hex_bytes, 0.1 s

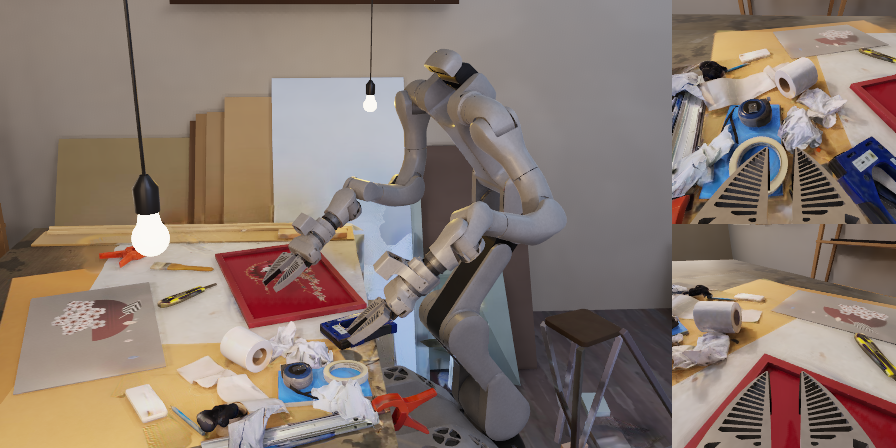R -178 772 1628, -63 51 -58, -70 -7 71, 38. L 43 755 1316, -72 70 -4, -6 0 100, 30. Camera 855, 0 34 94, 100 0 0

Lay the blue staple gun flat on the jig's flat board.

7BE6887897D1824818AC0800800800800800800BB6
